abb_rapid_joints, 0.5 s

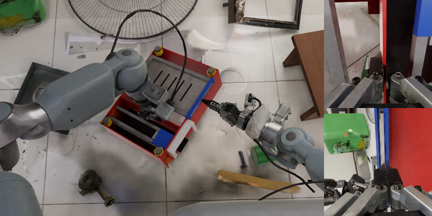R joints -58 48 -17 79 114 -20 -18, 438 -74 170, 55 77 -34, -19 -28 -94, 0. L joints 10 -60 58 -73 6 3 62, 396 62 109, -19 -27 -94, -82 57 0, 3. Camera 105 62 1183, 30 -1 -96, -2 -100 0
T_ROB_R: MoveAbsJ [-57.6,47.9,-17.0,79.5,113.6,-19.6,-18.3], vmax, fine, tool0;
T_ROB_R: g_MoveTo 0.0;
T_ROB_L: MoveAbsJ [10.5,-59.5,57.5,-72.6,6.0,3.3,62.3], vmax, fine, tool0;
T_ROB_L: g_MoveTo 3.4;

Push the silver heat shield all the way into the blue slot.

T_ROB_R: MoveAbsJ [-60.1,44.0,-16.3,82.3,114.7,-19.5,-19.9], vmax, fine, tool0;
T_ROB_L: MoveAbsJ [10.5,-59.6,57.6,-72.7,5.8,3.0,62.3], vmax, fine, tool0;
T_ROB_L: g_MoveTo 0.0;
